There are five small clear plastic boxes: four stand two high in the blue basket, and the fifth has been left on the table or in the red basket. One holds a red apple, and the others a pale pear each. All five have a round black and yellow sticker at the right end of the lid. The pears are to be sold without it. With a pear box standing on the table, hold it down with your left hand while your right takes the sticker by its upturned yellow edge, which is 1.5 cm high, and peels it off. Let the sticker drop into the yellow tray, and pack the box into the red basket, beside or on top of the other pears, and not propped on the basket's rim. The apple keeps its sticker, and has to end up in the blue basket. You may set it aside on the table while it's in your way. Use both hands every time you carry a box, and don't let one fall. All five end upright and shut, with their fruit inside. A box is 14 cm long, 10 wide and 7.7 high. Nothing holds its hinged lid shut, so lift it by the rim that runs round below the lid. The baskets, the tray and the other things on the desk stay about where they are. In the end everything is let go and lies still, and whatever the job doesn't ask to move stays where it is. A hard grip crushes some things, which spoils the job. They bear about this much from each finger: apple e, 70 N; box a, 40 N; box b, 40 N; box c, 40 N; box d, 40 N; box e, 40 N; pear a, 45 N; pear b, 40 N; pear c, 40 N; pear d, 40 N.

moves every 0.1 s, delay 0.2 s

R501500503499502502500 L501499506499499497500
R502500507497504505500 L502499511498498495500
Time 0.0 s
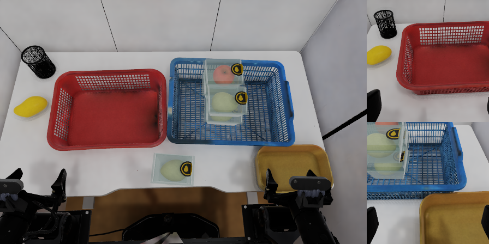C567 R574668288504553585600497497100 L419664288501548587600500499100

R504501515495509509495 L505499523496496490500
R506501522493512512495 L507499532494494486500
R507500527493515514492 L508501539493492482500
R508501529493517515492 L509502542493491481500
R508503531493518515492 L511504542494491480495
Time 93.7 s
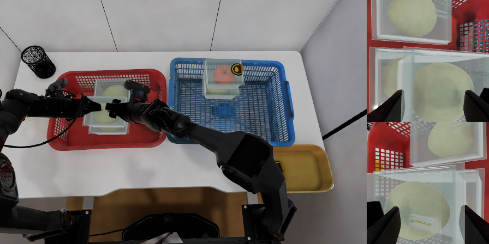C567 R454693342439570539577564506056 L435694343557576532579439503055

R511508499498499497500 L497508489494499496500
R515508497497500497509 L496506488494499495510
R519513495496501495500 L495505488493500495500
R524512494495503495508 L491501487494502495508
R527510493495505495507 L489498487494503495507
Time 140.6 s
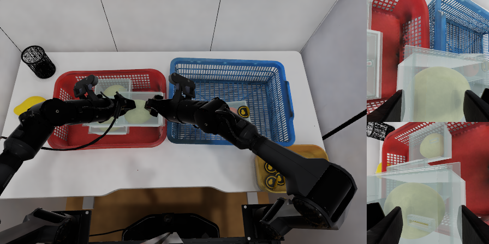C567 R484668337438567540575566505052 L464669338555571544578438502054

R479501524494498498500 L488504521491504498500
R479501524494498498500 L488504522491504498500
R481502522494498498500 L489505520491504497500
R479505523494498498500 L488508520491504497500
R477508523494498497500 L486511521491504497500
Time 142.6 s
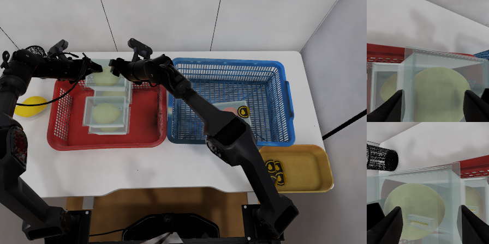C567 R453687374438568539574567502052 L434688375554573542579439504054

R504521495497495497500 L500524488495500497500
R507517495497495496500 L499519488494500496500
R508512495497496496500 L498514488494501496500
R510509495497496496500 L497512488494501497500
R511509495497496496514 L497511488495501497514
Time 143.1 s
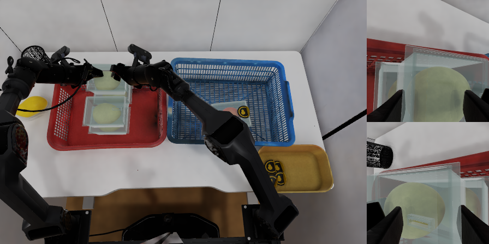C567 R452692374436567537574567504052 L433693375554572543579438505054

R511508494497496496509 L495510488494501497512
R515507493496498496514 L492508488494501496515
R520512492494500496509 L489507487494502496510
R523508491494502496510 L486501487494503496510
R524504490493502496506 L486496485494505496505
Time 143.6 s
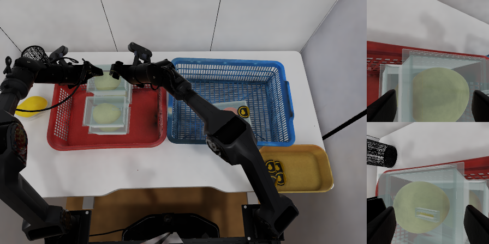C567 R453690374435566538573568508068 L431693375553572544579439504072

R520490490493501496500 L492481485496504496500
R516478490494500496500 L497469484498503497500
R513469490495499496500 L501457485501502498500
R512465490496498497500 L501451486503502500500
R522470488496498496500 L490457484505501503500
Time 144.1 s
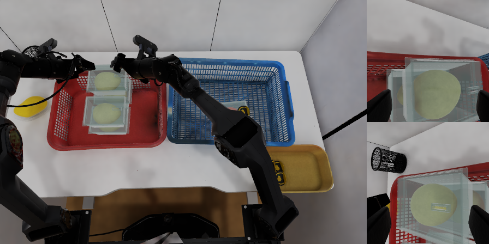C567 R457678374434563541571570506075 L426683375554571546580440498079

R531477486495498496500 L480464481506500506500
R538489487494499494500 L473476480504500506500
R539500487493498493500 L471485481502501506500
R527514488491498492500 L482498484498501503500
R516523489491497492500 L492507486495501500500
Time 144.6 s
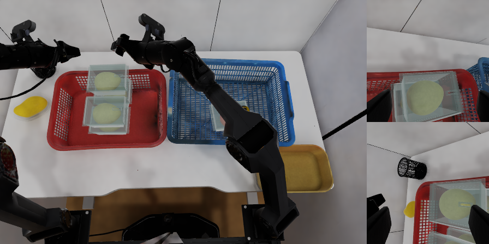C567 R465654372432557546567573510075 L419660373545567559587452489079

R509528489490497493500 L498512488494502497500
R508529490491497493500 L500513489493502497500
R508527490491497493500 L500513489493501496500
R507526490491497493500 L501513489493501496500
R506521492493498494500 L500512491494500496500
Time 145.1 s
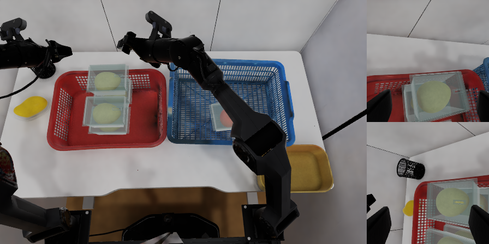C567 R468654372432558545568572510075 L417659372543568559588455488079

R504516494495498496500 L501509494495500497500
R502510497497499498500 L501505497497500498500
R501505499 L501503499
R501502500 L500502500
L500502501
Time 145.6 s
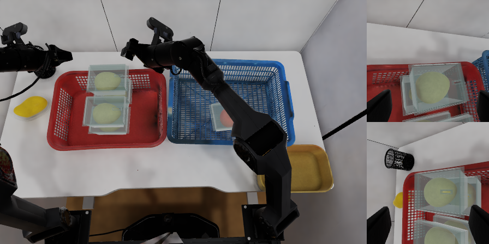C567 R470660369434564540572569507075 L417661369546570555587452489079

hold
hold
hold
hold
hold
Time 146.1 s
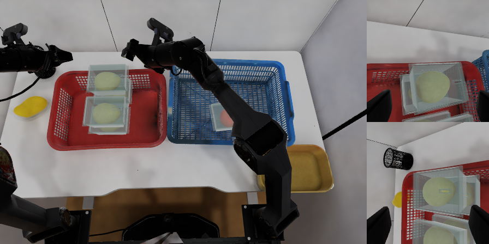C567 R470660369434565539572569506075 L417662369546570555587451490079

hold
hold
hold
hold
hold
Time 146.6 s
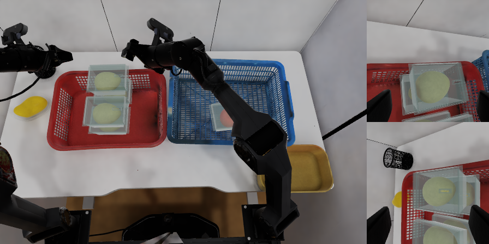C567 R470660369435565539572569506075 L417662369546570555587451490079

hold
hold
hold
hold
hold
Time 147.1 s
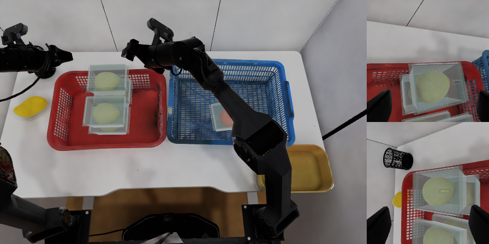C567 R470660369435565539572569506075 L417662369546570555587451490079

done
